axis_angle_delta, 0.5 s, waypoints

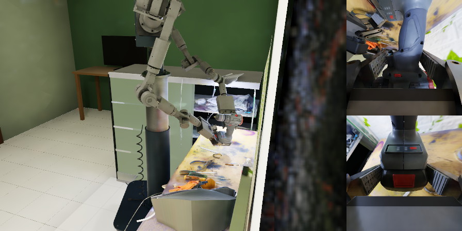R 372 -62 90, 63 44 -64, 17 -88 -43, 76. L 424 -104 186, 12 -76 -64, 97 23 -10, 63. Base. Camera 203 -1498 757, -7 94 -34, 100 7 0

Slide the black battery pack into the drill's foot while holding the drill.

right position: -0.3 -0.3 0.1; rotation: -0.07 -0.32 -0.94 0.1; gripper: 3.4
left position: -0.2 -0.2 0.1; rotation: -0.40 0.85 0.35 0.7; gripper: 2.2
base: 0.0 0.0 0.0
